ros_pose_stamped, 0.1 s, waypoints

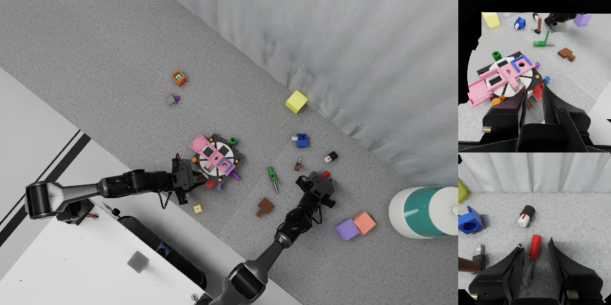R 597 -338 28, 81 0 -59, 2 -100 2, 36. L 334 -11 120, 57 -51 -64, -67 -74 -1, 24. Camera 274 -165 1503, 13 9 -99, 61 -79 1
right_pose: {position: {x: 0.5973, y: -0.3380, z: 0.0275}, orientation: {x: 0.891, y: 0.014, z: 0.454, w: 0.006}}
right_gripper: {position: 0.0357}
left_pose: {position: {x: 0.3337, y: -0.0105, z: 0.1196}, orientation: {x: 0.845, y: -0.325, z: 0.396, w: 0.149}}
left_gripper: {position: 0.0236}

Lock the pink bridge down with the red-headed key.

right_pose: {position: {x: 0.5984, y: -0.3341, z: 0.0234}, orientation: {x: 0.891, y: 0.018, z: 0.453, w: 0.004}}
right_gripper: {position: 0.0343}
left_pose: {position: {x: 0.3340, y: -0.0102, z: 0.1190}, orientation: {x: 0.844, y: -0.328, z: 0.397, w: 0.150}}
left_gripper: {position: 0.0226}
